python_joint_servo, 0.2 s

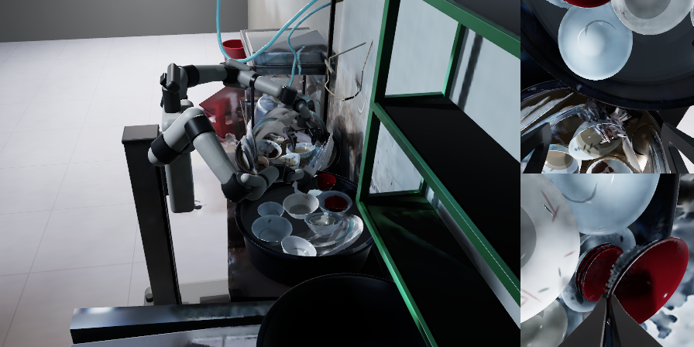R joints -44 41 -67 -108 -38 31 -34, 523 -37 234, 63 26 -73, 62 41 67, 3. L joints -73 35 -64 -93 9 61 -69, 499 122 343, 2 -9 -100, -96 -29 1, 89. Camera 99 -1529 1352, 11 82 -56, 99 -13 0
right.servo_j([-0.763, 0.719, -1.177, -1.892, -0.672, 0.543, -0.586])
right.gripper.move(0.003)
left.servo_j([-1.266, 0.614, -1.111, -1.619, 0.163, 1.066, -1.207])
left.gripper.move(0.089)

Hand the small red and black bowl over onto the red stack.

right.servo_j([-0.786, 0.692, -1.102, -1.789, -0.603, 0.430, -0.678])
right.gripper.move(0.000)
left.servo_j([-1.270, 0.688, -1.122, -1.659, 0.173, 1.028, -1.217])
left.gripper.move(0.090)
